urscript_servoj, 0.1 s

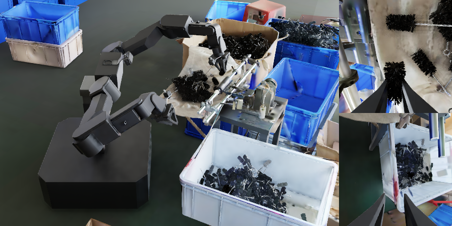R joints -121 94 91 -106 -86 49 76, 440 -435 94, 60 14 -78, 73 -49 48, 29. L joints 118 -3 -115 38 43 -79 -8, 711 34 99, 29 -17 -94, -81 48 -34, 19. Torso joints 299. Base. Camera 422 -1825 1095, 0 83 -56, 100 0 0
servoj([-2.1185, 1.6394, 1.5953, -1.8426, -1.4997, 0.8580, 1.3285]) # right
rq_move(180) # right
servoj([2.0612, -0.0453, -2.0042, 0.6618, 0.7425, -1.3811, -0.1360]) # left
rq_move(207) # left
set_torso([0.299])
set_base([0.000, 0.000, 0.0000])

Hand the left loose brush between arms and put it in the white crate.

servoj([-2.1192, 1.6394, 1.5952, -1.8426, -1.4998, 0.8580, 1.3171]) # right
rq_move(163) # right
servoj([2.0630, -0.0459, -2.0042, 0.6620, 0.7502, -1.3860, -0.1360]) # left
rq_move(255) # left
set_base([0.000, 0.000, -0.0003])
